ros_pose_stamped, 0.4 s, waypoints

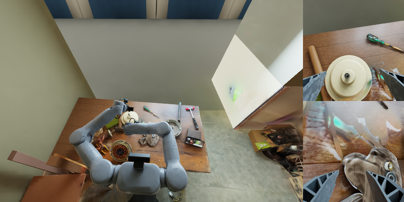R 431 44 67, 36 -38 -85, -10 -92 37, 41. L 557 181 246, 56 -10 -82, -17 -98 1, 82. Camera -95 -62 1204, 62 3 -78, 6 -100 1
right_pose: {position: {x: 0.4305, y: 0.0437, z: 0.0668}, orientation: {x: 0.962, y: -0.014, z: 0.190, w: 0.197}}
right_gripper: {position: 0.0411}
left_pose: {position: {x: 0.5570, y: 0.1809, z: 0.2464}, orientation: {x: 0.951, y: -0.082, z: 0.296, w: 0.029}}
left_gripper: {position: 0.0825}

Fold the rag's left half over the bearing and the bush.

right_pose: {position: {x: 0.4304, y: 0.0389, z: 0.0264}, orientation: {x: 0.961, y: -0.011, z: 0.192, w: 0.198}}
right_gripper: {position: 0.0401}
left_gripper: {position: 0.0826}
